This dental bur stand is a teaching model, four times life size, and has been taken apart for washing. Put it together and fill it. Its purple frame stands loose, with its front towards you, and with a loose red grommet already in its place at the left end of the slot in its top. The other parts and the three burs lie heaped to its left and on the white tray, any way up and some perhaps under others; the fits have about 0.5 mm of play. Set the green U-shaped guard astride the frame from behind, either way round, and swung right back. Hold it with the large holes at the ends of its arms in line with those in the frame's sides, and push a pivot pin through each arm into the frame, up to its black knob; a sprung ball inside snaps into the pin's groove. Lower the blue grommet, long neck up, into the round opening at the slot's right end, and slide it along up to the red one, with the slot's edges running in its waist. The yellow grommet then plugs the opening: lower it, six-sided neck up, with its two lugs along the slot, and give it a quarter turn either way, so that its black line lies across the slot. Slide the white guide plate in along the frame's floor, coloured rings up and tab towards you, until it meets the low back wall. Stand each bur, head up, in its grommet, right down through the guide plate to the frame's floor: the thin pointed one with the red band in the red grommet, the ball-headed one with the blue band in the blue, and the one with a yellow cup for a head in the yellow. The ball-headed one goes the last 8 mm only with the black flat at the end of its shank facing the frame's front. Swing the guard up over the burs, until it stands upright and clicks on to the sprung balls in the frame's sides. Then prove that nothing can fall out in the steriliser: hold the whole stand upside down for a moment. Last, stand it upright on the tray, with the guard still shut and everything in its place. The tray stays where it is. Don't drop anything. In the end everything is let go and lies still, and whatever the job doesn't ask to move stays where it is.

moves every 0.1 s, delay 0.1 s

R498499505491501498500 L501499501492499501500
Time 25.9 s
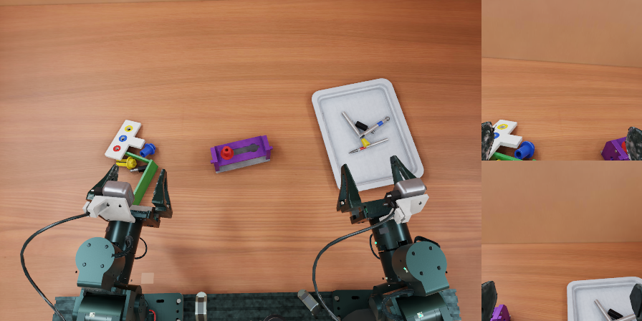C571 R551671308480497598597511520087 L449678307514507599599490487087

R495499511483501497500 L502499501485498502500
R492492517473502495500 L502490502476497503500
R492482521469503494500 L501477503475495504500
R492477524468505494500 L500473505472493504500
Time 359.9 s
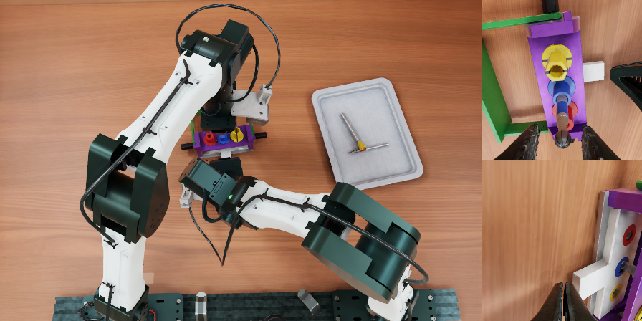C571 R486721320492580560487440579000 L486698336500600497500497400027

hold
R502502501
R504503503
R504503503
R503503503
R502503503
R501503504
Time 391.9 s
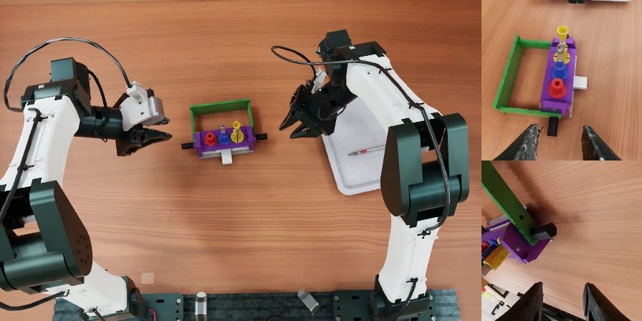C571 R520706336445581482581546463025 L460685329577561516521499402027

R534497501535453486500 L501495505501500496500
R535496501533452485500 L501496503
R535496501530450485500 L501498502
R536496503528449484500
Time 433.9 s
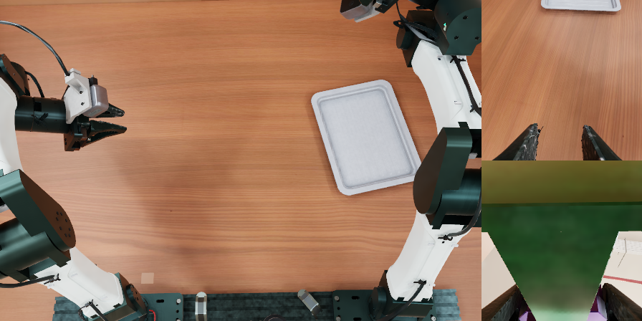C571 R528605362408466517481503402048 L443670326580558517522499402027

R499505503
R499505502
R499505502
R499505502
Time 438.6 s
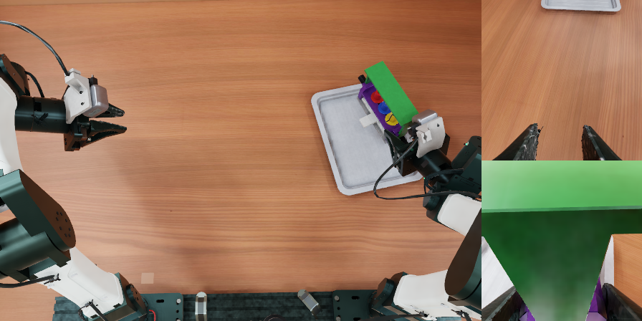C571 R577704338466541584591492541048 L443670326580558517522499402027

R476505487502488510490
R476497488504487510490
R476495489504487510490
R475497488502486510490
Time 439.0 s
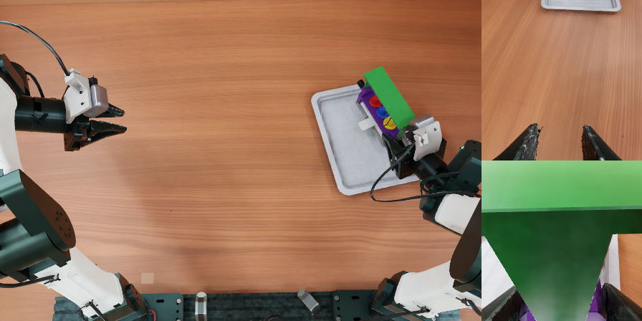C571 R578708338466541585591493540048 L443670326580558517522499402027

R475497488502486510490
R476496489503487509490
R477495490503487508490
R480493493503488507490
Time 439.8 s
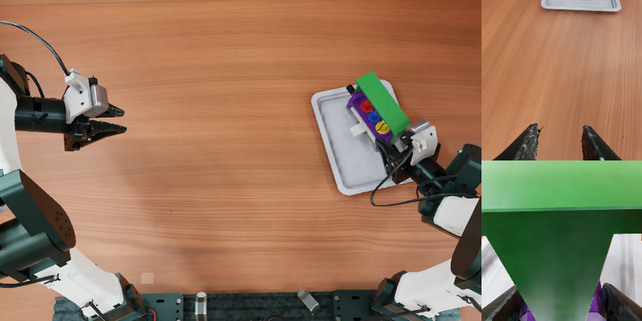C571 R573707335456538581588499548048 L443670326580558517522499402027

R495497499501497502490
R498498500
hold
hold
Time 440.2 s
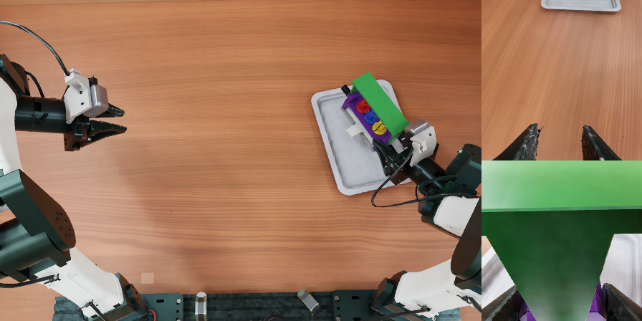C571 R571707334453536580586500551048 L443670326580558517522499402027

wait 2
R501506501
R501512501
R500516500
R499517498
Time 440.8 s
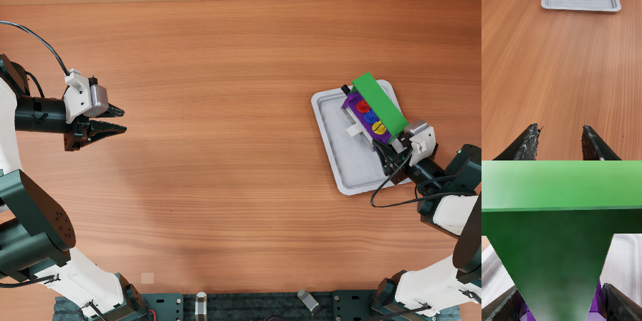C571 R572708335453535581586499551048 L443670326580558517522499402027

R499514497
R498513496
R498513496
R498511497
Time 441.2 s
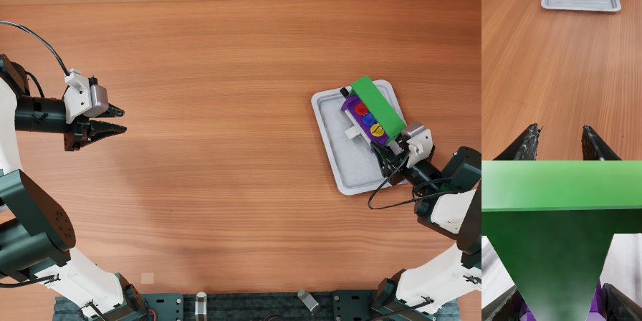C571 R572712335453535581586499551048 L443670326580558517522499402027

R498512496
R499511496
R498510496
R498508496
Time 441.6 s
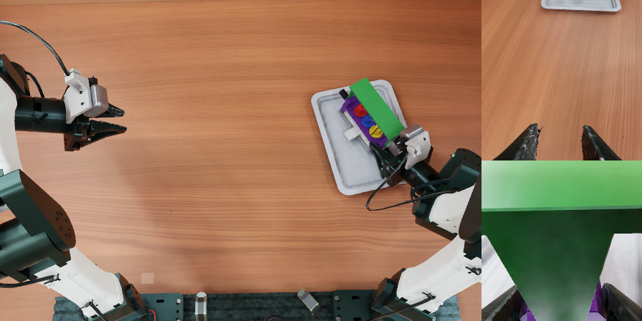C571 R572714335453535581586500551048 L443670326580558517522499402027

R498505496
R499505496
R499505496
R498505496
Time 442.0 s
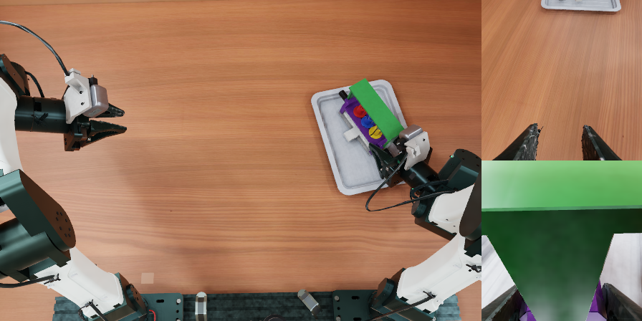C571 R572715335453535581586500551048 L443670326580558517522499402027

R499505497
R499504497
R499504497
R499504497
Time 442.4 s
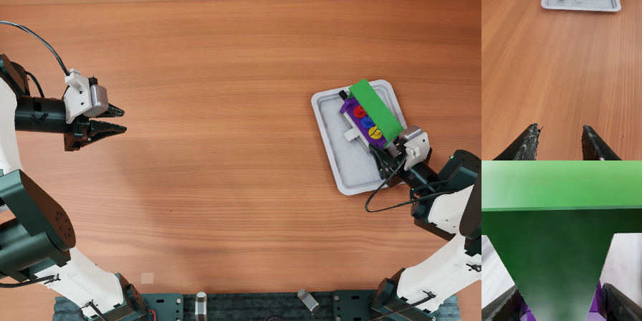C571 R571714335453535581586499551048 L443670326580558517522499402027

R499504498
R499504498
R499504498
R499504498
R500504498
R500504499
R500503499
R500503499
R500503499
R500503499
R500503499
R500503499
R500503499
R500503499499500500523
R500503499499500500523
R500502499499500500520
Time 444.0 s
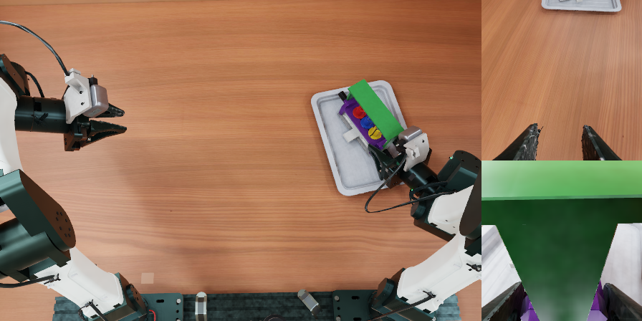C571 R571716334452536580586501551059 L443670326580558517522499402027

R503494504503500498500
R503493505503500498500
R503493505503500498500
R503493505503500498500
R503494505503500498500
R503494505503500498500
R503494505503500498500
R503494504
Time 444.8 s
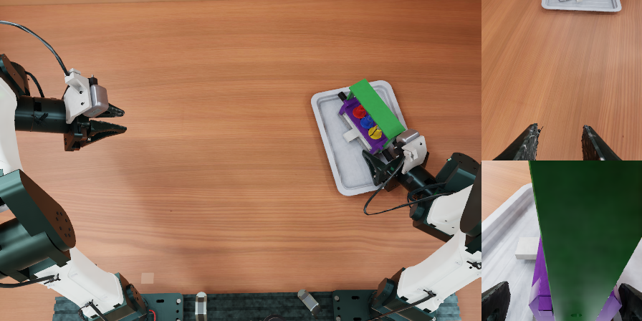C571 R571717333452537580586502551069 L443670326580558517522499402027

R502495503
R501497502
hold
hold
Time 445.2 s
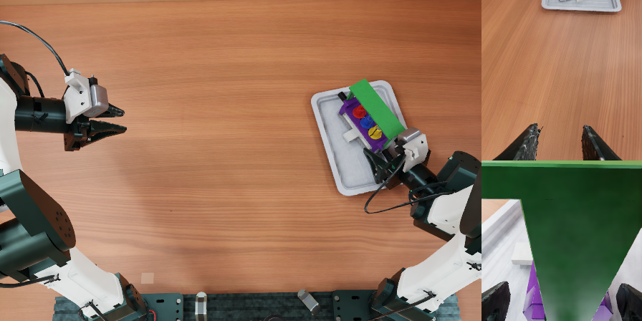C571 R571716334452536580586500551069 L443670326580558517522499402027

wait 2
R506496490
R511492480
R515487472
R511486468
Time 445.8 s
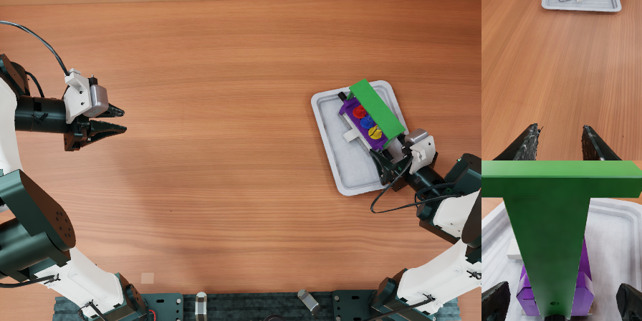C571 R575714332455537581587500549069 L443670326580558517522499402027

R506481469502496500500
R503475472503496499500
R502468480504496498500
R503463488505496497500
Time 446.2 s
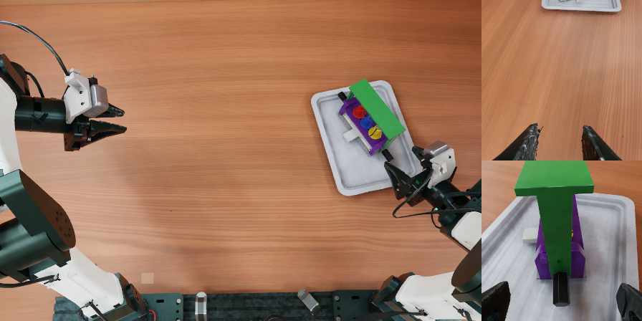C571 R579707322455538580588505548069 L443670326580558517522499402027

R503466494506496496500
R503471496505497497500
R501484497503498499500
R500492499503498499500
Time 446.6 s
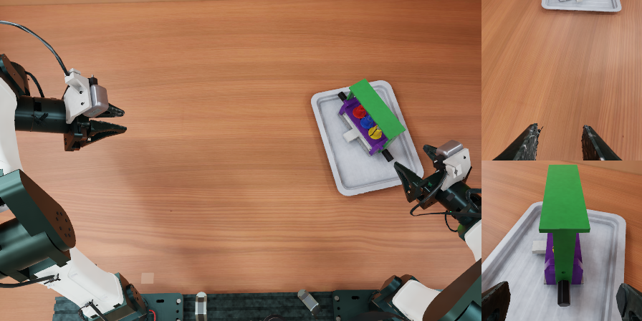C571 R581697320454537581587500549069 L443670326580558517522499402027

R499498499
hold
hold
hold
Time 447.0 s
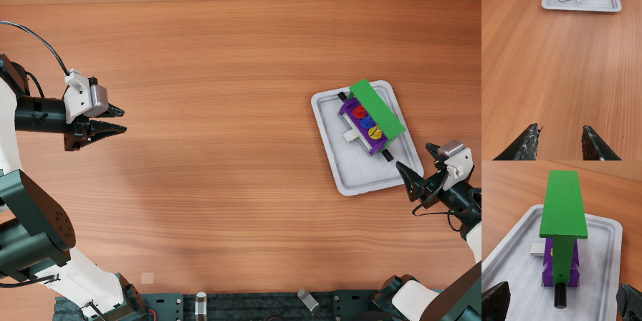C571 R581696320454537581586498550069 L443670326580558517522499402027

hold
hold
hold
hold
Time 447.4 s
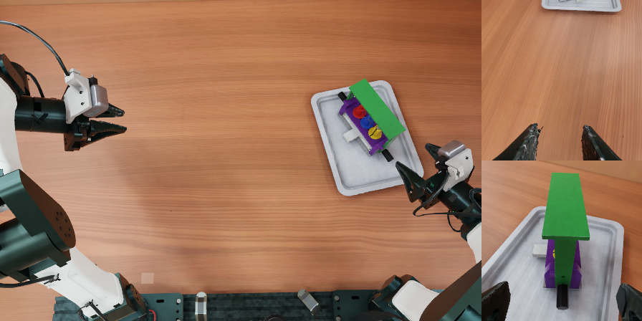C571 R580695319453536581586498551069 L443670326580558517522499402027

hold
hold
hold
hold
hold
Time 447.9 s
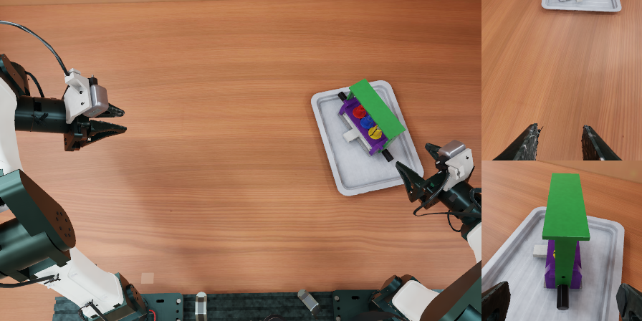C571 R580696319453535581586499551069 L443670326580558517522499402027

hold
hold
hold
hold
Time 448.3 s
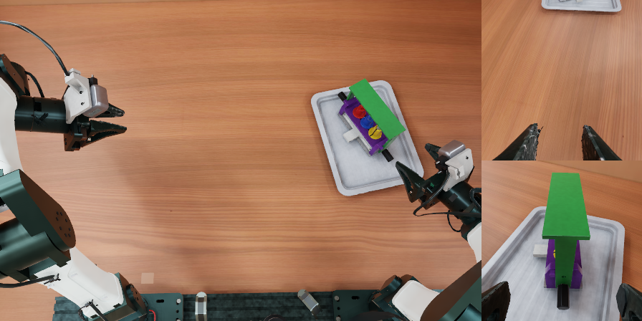C571 R580696319453536581586499551069 L443670326580558517522499402027

hold
hold
hold
hold
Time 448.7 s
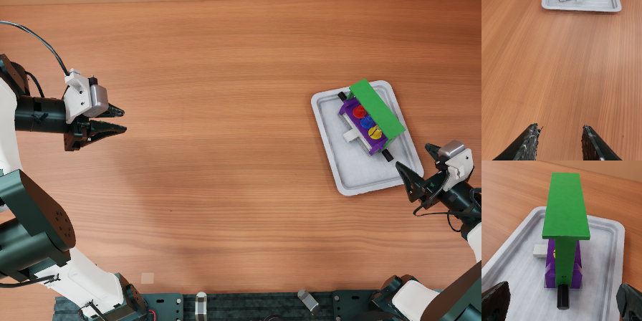C571 R580696319453536581586499551069 L443670326580558517522499402027

done
